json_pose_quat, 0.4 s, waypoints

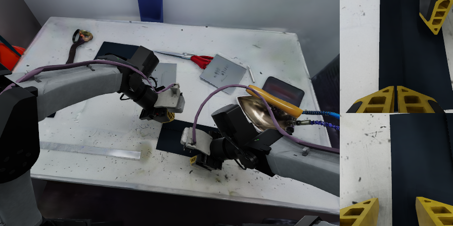R 223 -82 34, 13 56 -82, 98 -22 1, 37. L 327 -5 69, -16 -64 -75, -98 22 1, 3. Camera 51 -10 600, 48 1 -88, 2 -100 0
{"right": {"position": [0.223, -0.082, 0.034], "rotation": [0.185, -0.743, -0.597, -0.239], "gripper": 0.037}, "left": {"position": [0.327, -0.005, 0.069], "rotation": [0.280, 0.586, -0.729, 0.216], "gripper": 0.003}}

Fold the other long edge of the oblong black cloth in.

{"right": {"position": [0.217, -0.086, 0.013], "rotation": [0.189, -0.744, -0.599, -0.228], "gripper": 0.038}, "left": {"position": [0.326, -0.006, 0.043], "rotation": [0.282, 0.585, -0.730, 0.212]}}
